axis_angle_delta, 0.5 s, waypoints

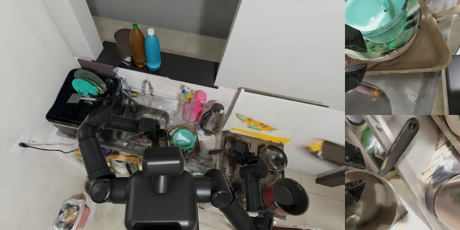R 295 -467 44, 44 21 -87, 62 -78 13, 22. L 395 -17 83, 14 -35 -92, 3 93 -35, 22. Camera -113 -28 1323, 49 -2 -87, -1 -100 2

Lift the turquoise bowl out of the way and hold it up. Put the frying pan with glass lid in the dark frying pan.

right position: -3.5 1.2 0.7; rotation: -0.07 -0.86 -0.50 30.8; gripper: 3.0
left position: -2.3 -1.3 5.4; rotation: -0.17 0.59 0.79 35.4; gripper: 3.2
